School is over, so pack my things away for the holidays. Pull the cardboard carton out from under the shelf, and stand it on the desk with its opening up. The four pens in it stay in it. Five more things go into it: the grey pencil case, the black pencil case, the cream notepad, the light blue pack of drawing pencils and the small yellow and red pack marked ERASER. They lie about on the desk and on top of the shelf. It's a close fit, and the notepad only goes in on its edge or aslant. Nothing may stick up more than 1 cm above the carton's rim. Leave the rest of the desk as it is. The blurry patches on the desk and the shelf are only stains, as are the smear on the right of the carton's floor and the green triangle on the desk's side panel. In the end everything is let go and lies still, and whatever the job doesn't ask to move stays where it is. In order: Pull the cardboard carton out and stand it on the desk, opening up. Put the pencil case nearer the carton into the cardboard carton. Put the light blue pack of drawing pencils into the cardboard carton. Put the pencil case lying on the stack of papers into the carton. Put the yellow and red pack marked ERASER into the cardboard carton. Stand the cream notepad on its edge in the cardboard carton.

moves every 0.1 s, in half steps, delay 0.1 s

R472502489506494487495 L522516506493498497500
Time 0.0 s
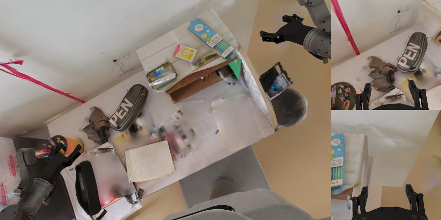C571 R543667345456558568585502553072e575659226 L371673261510559580600495491073e417647150

R444504478514488476495 L544532510483494494500
R452504479510490485500 L536520508488498497500
R457506479508490484495 L539520512488498497500
R449504478514488476495 L548536512481492493500
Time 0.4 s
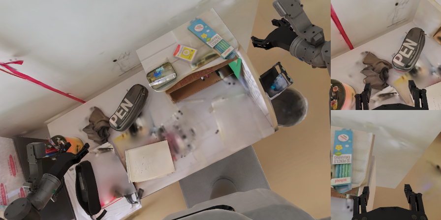C571 R535668342460559570581487557067e575659223 L377678262509566574600492495073e418647151

R452502479510488483500 L547526514487496494500
R455504478508490484494 L545526513488496497494
R450504478511488477495 L552536512482494496494
R450506478509488482500 L552528512487496494500
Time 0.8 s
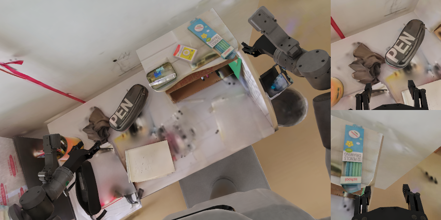C571 R526668339464558573574470560061e576658221 L386685264507575566599488502069e420650154

R449506478512488479494e495502491 L548528510490496497500
R440508473517486473494e495502491 L555538506487494498500
R428510465519482474492 L550528506492496498500
R432514465519480474494 L533516505496498500500
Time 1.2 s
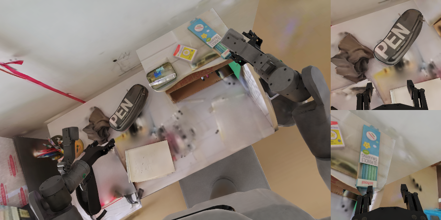C571 R516669335468556577561451562053e577658220 L396692265506580559599487507067e423653157

R439518466520480476492 L520512501
R445522467522480477494 L518512500497498501500
R454530467524480478492 L522516500497496501500
R457532468525480481495 L529520499496496500500e477480478
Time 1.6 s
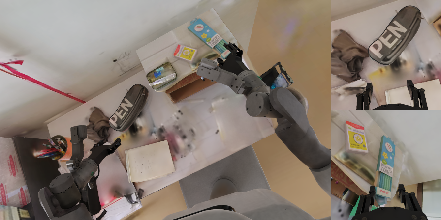C571 R505670330467549581545433559045e580657218 L399694266504581558599488509067e426654157

R464536469524480483493 L542528496492494503500e482482478
R468536469526478483495 L544540488489494508500
R477538474522480486493 L561546489494496508500e559514493
R483538476520482490495 L563544493497492507500e576516494
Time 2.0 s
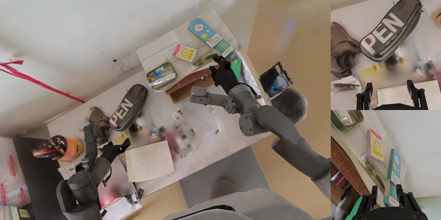C571 R497676324459534585526415547036e584655215 L406701265497584555599493515067e427653154

R489528481517486493500 L558534495496494503500
R490534480518484491495 L554534495496494505495
R488532479524480492495 L554538495497492507495
R494530484514488494500 L546528496
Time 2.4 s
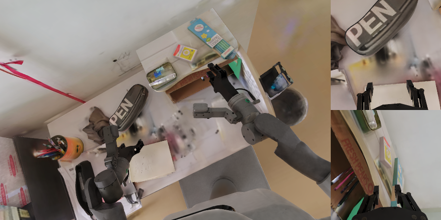C571 R493680320450522584516407534030e588653214 L416708264489585552598500521064e439655153

R496532485515486492495 L521512497
R487530481526480492500
R492540480527480491493e503500512
R490534484521482493495 Le487498496
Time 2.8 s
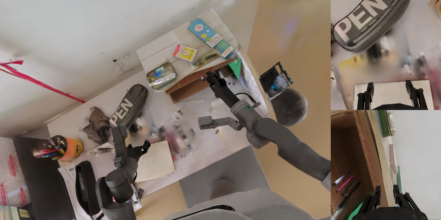C571 R491686317441512580508402520024e590652216 L421711264489585552598500522063e444655153

R494526488516486494500 Le485496495
R496514494508494497500
R497512496506494496500
R494510495510492498500
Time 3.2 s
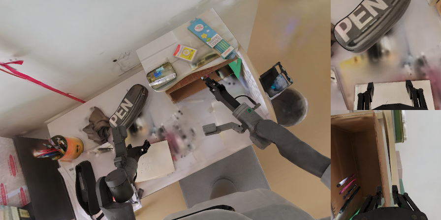C571 R490690314435506575503401511020e590652218 L420711264488585552598500522063e442655153

R495512496510494498500
R496512494508494497500
R495508496506494496500
R495508496506494496500 Le484496497
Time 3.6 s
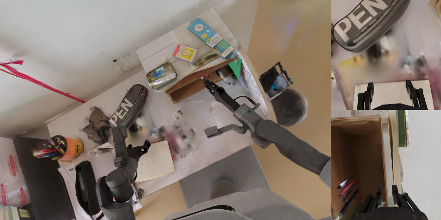C571 R489692313431502573501400504020e590652220 L421711264489585552598500522063e442655153

R495508496507494499500 Le482496496
R497508496505496498500
R498504499
hold
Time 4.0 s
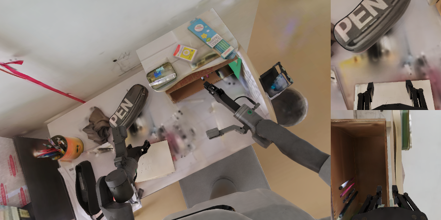C571 R489694312429501570499400500020e590652221 L420711263488585551598500522063e440655152

hold
hold
hold
hold
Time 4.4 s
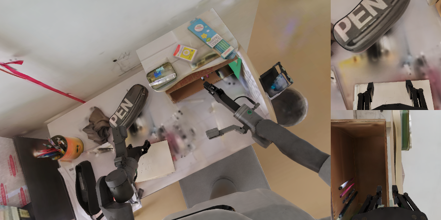C571 R489694312429500570499400500020e590652221 L421711263489585551598500522063e440655152

hold
hold
R485498517500500500490 L499530506
R470496534500500500490 L498558514
R476492526501500503494 L501544507
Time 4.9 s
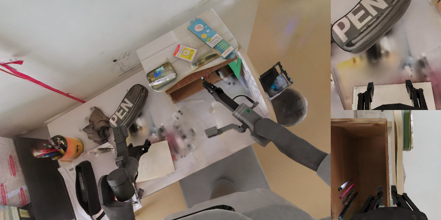C571 R487694314429501570499400500014e588653222 L420715265488585552598500522063e439655153

R476496522 L500530504
R472502526 L499532506
R467496531 L501530503
R471498528 L502522501e486498502
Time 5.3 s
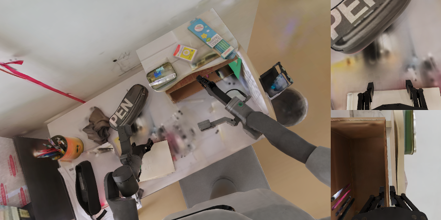C571 R482693320429500571500400500011e583656226 L420722266488585552598500522063e438656154

R481498517 L500514500e484498501
R489500508 L498508499
R495502502498498499489
R496502500498498499489
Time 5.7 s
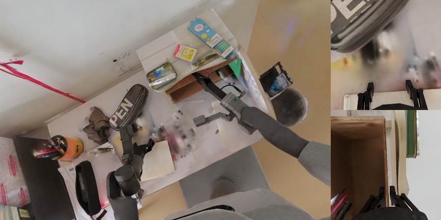C571 R478693323429500570500400500007e580657229 L420724266489585552598500522063e436655155

R500498500
hold
hold
R511496472 L504502487
R522494444 L507502472
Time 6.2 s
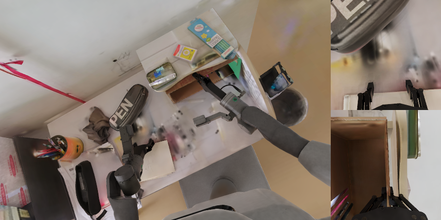C571 R479693323429500570500400500003e581656228 L420724266489585552598500522063e436655154

R522500449 L507502472
R521496448496500498498 L509502471
R524486441495502497497 L514502467498496499500
R522488446495500497498 L512502470
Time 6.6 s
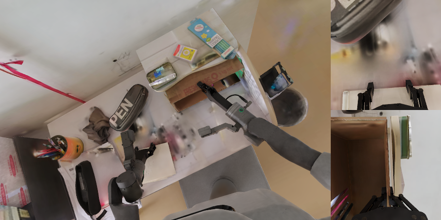C571 R483692312429502570499400502003e587653222 L422724261488585552597500522063e438653150

R520480450487500496498 L516502468500496500500
R519470447478500491498 L518502462500496500500
R513458451474500490498 L524502458498494499500
R508458460472500489498 L523502458498494499500
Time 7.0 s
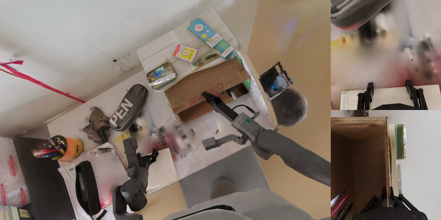C571 R487688301430515569493401515003e596647216 L425724255486584552597500525063e441649144

R506460469474498490498 L525502457e516472468
R504460478474500490498 L523502456498496499500
R498464490476500491498 L523502458498494499500
R491464500478500491497 L524502458
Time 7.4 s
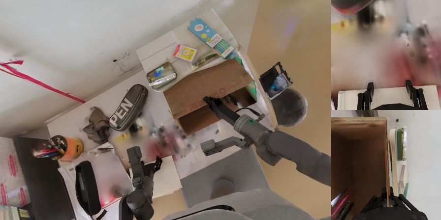C571 R488682295432536564484408536003e602642215 L429724247484585551596500529063e445644138

R493470510480500490497 L514474480
R492470512483500494498 L503444504
R497476512488500497498 L494444517
R497478512490500497498 L490458535504504502500
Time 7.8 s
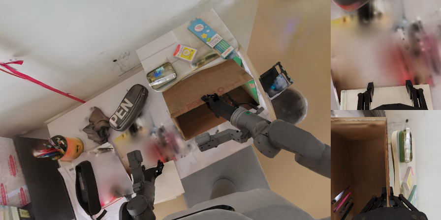C571 R487678295435551556478416550003e601644220 L431718244484585550596500530063e447641136

R497484512486502493498 L486460553503510504500
R493480514487502494498 L481456562505514504500
R491480514487500496498 L481466568507516503500
R494486513485500495498 L479476572506518505500
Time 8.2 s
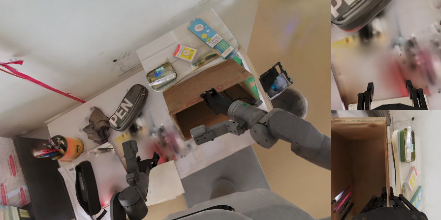C571 R486677296438560550474424559003e598647226 L429711253487584552598501522063e442647141

R494484517485502495498 L477480571506518505500
R494488517483502494498 L481480573506518505505
R493490519486500493498 L480482570504518506505
R495490520486500493498 L481482571505520504500e424512561
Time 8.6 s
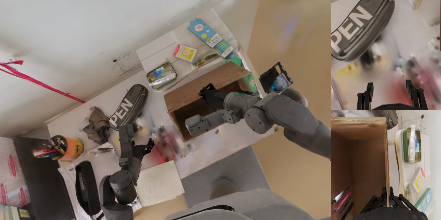C571 R486676298441569542470433568003e594649233 L425708266491582556599504511064e433652150

R494494517481500493498 L479482572505520504500e418502560
R491498518481502493498 L476482573504520506500
R492498521482502491498e485482573 L480480570504520506500
R493502514479500492498e491472580 L478480569502522505500
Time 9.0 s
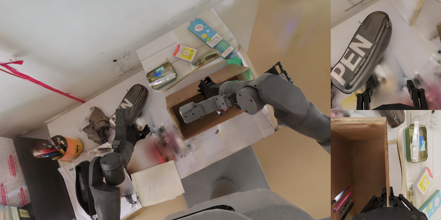C571 R485676300446579530466448578003e587650245 L421704282498580559600507495067e416653165

R499504521481500489498 L476482568498524504500
R498506514483500490498 L475482557498520504500
R494508513481500493498 L476484550496520503505
R495514511478500491498e490464562 L480486546495520502505
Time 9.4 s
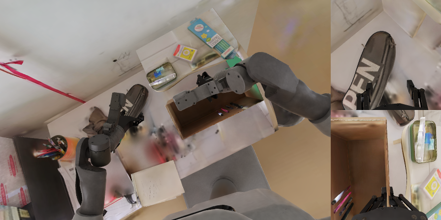C571 R484678302452586517463463585003e584646257 L417702294506581558597508479068e403649178

R496510513482502491498e498460559 L479486539494516504500e448458553
R502514519484502488498 L482488529490518502500e447450555
R499522511477500489498 L478490523486520502500
R499518511482500491498 L480490519490514502500
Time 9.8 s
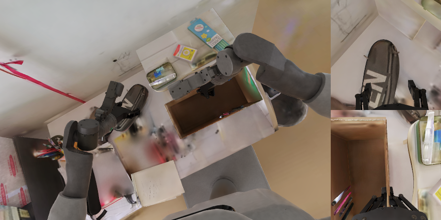C571 R483682303458591502461480590003e581639268 L414700300513585551593506465072e393641189

R501508512494500495498 L483492512488514501500
Re508474520 L486494506485516499500
Re514472518 L482492509488512501500
R505498504 L489494508493508501500
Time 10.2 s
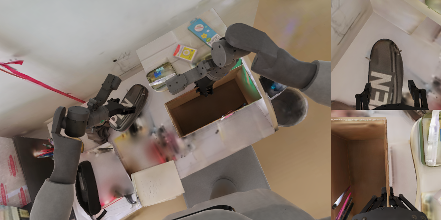C571 R483683304460592496460486591003e580635273 L411699302519590540589502454072e387633198

L493496505493508501500e487472523
L491496505491508500500
Re512472517 L488494503491510500500
Re515464520 L489494504491510500500
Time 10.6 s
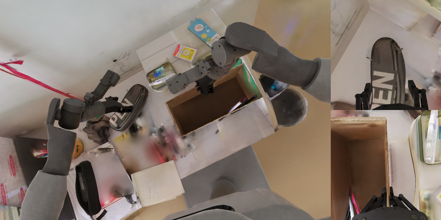C571 R483683304460592496460486591003e581633274 L410698303521592533586499449072e385628203

R506500510 L491496505493506501500
L499496506
L505498503
L504500500
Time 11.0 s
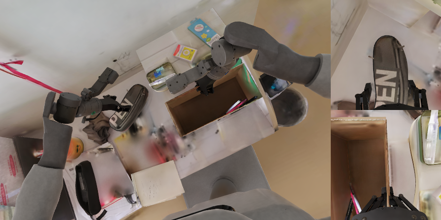C571 R483683304461592497460486591003e582630276 L408698303522593529584497446072e384625207

hold
L504500500
hold
hold
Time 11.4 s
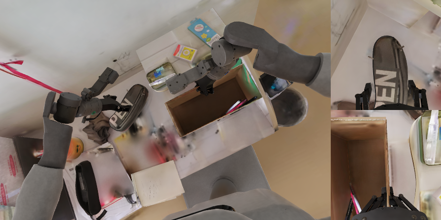C571 R483683304461592497460486591003e582629277 L408698303522593529584497446072e384626207

hold
hold
R494516517485500495498 L503526499
R486532533470500488498 L504554497500498500500
R458522531473502487498 L503570495
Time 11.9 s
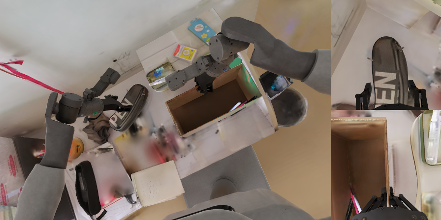C571 R483686306464592489460495591003e579628279 L409701304522593529584497446072e385627207

R434508513478502490498e407468546 L504568497
R448498488496498498498e460472527 L501560498
R479498483516498503498 L501552498
R496502476511498505498 L499532497
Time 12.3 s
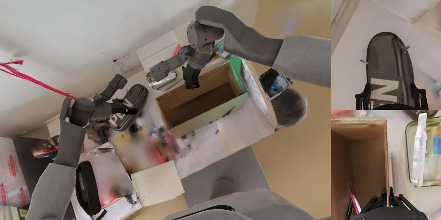C571 R473688308467593482461504592003e566624285 L409713303522593529584497446072e388632208

R501506480 L499518497
R503504495502500501519e510484507 L498508499500498500460
R499500497502500501519e507482508 L498504499500498500460
R504500502501500498514 L498502499500500500460
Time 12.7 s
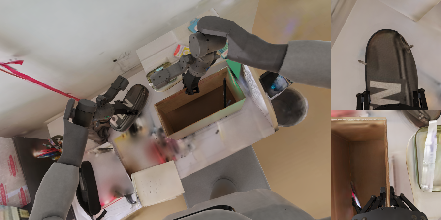C571 R473688305465593485460500592012e569624285 L409716303522593529585497447066e389633208

L498504499500500500460
L499504497500500500460
L499502497500500500460
hold
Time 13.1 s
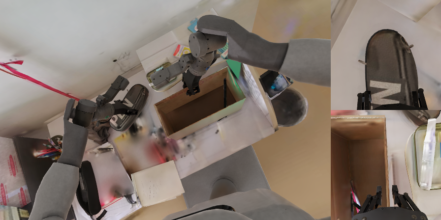C571 R473688305466593485460500592020e570623285 L409716303522593530585497447064e389633208

R513464504 L502472501
R528428511 L505442504
R539406530499496502509 L506410514
R545406531495494502509e535426519 L507398519
